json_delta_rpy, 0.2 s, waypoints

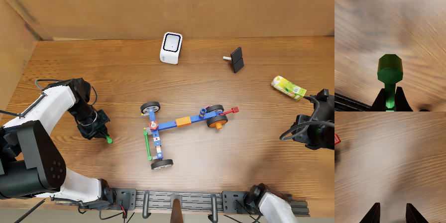R 200 -339 229, 33 -8 -94, -25 -97 -1, 26. L 221 281 80, -24 -17 -96, 66 -75 -3, 8. Camera 42 6 748, 38 5 -92, 2 -100 -5

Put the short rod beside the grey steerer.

{"right": {"position": {"x": 0.0, "y": -0.1, "z": -0.1}}, "left": {"position": {"x": 30.9, "y": -60.9, "z": 24.9}, "rotation": {"roll": 0.3, "pitch": -2.7, "yaw": -11.0}, "grip": 0.00}}
